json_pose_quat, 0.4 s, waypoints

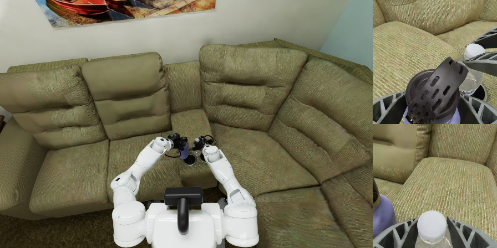R 591 -67 213, 74 36 -56, 44 -90 1, 34. L 584 32 222, 50 -58 -65, -73 -68 4, 49. Camera -103 -27 1456, 56 3 -83, 1 -100 -3
{"right": {"position": [0.591, -0.067, 0.213], "rotation": [0.102, -0.861, -0.203, -0.455], "gripper": 0.034}, "left": {"position": [0.584, 0.032, 0.222], "rotation": [0.184, 0.835, -0.354, 0.378], "gripper": 0.049}}

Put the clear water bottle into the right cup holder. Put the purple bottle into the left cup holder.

{"right": {"position": [0.593, -0.068, 0.215], "rotation": [0.100, -0.860, -0.201, -0.457], "gripper": 0.000}, "left": {"position": [0.586, 0.032, 0.224], "rotation": [0.185, 0.834, -0.353, 0.381], "gripper": 0.005}}
